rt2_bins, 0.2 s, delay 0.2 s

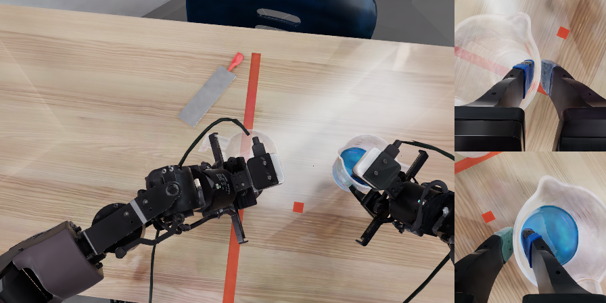R 318 -171 134, 41 53 -75, 86 -51 11, 6. L 296 -20 132, 33 -56 -76, -91 -39 -11, 6. Camera 141 9 763, 30 4 -95, 13 -99 0

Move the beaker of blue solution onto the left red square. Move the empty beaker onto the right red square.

0 128 115 128 128 127 123 255 116 107 128 127 129 116 255
